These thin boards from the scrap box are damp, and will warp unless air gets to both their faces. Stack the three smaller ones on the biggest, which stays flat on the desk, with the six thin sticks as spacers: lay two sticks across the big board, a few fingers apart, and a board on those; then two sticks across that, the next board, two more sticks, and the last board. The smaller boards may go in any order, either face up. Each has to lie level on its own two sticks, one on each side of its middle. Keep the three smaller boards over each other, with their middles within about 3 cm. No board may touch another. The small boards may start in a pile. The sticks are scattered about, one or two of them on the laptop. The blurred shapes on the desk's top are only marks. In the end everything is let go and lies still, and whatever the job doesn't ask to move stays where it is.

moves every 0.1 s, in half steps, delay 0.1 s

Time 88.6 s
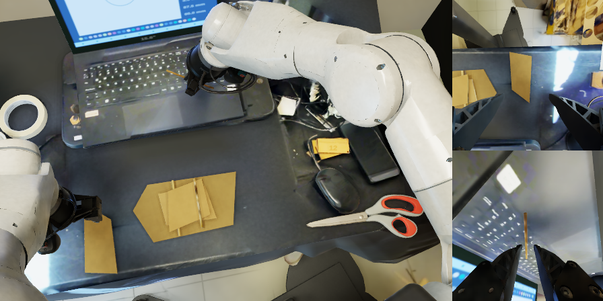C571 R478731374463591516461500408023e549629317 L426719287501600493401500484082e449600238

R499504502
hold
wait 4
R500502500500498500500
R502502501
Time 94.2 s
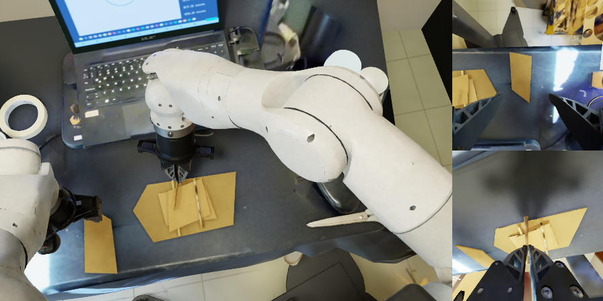C571 R474729305501591459600500501004e528626299 L426719287501600493401500484082e449600238

R495540456499466502497e491542496
R495538478500484500497e505538510
R493520488
R494510491
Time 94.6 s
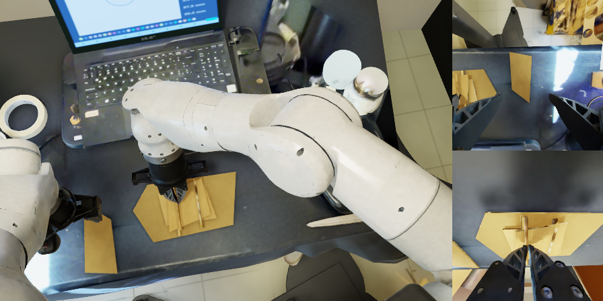C571 R474736299508591460598499518004e525632298 L426719287501600493401500484082e449600238

R497502501
hold
Re508502510
Re508502510
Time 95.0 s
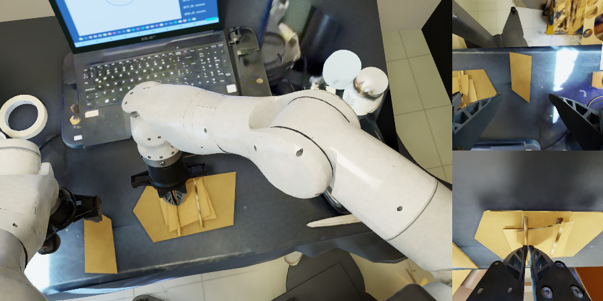C571 R474737299508591460598499518004e525633298 L426719287501600493401500484082e449600238

hold
hold
hold
hold
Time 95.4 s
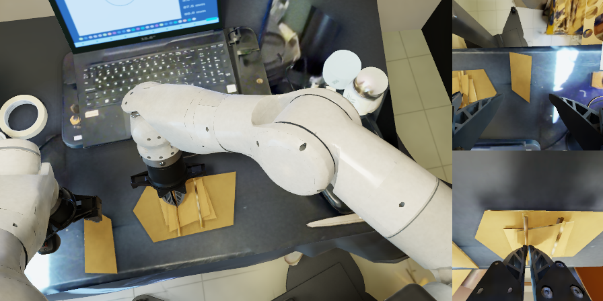C571 R474737299508591460598500518004e526634299 L426719287501600493401500484082e449600238

hold
hold
hold
hold
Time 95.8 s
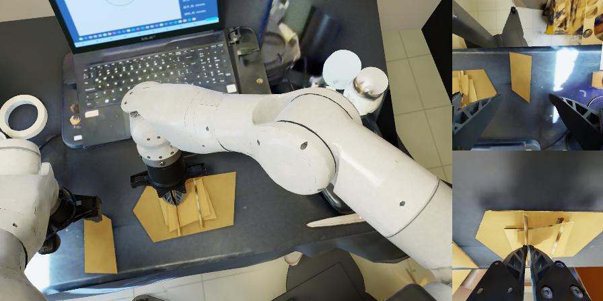C571 R473737299508591460598500518004e526634299 L426719287501600493401500484082e449600238

R500500500500500500514 L506506494502498501490
R500500500500500500512 L512512489504498501490
R503492499500500500509 L525534476506500502494
R504484501 L533554467509500504500e497498493
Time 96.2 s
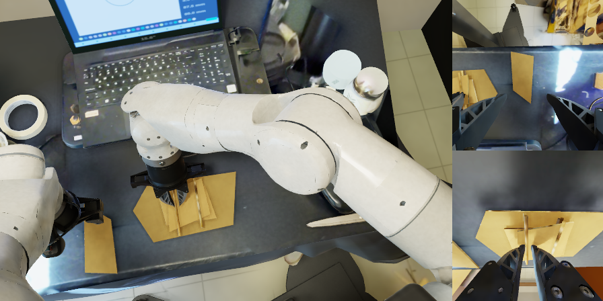C571 R474736299508591460598500518014e527632299 L428721286500600496401499483073e449600238

R534454491503500502500 L530566469
R562428481508500503500e542366513 L515566481
R603418474512500500500e563342503 L505550492
R620426454512500503500 L501530498
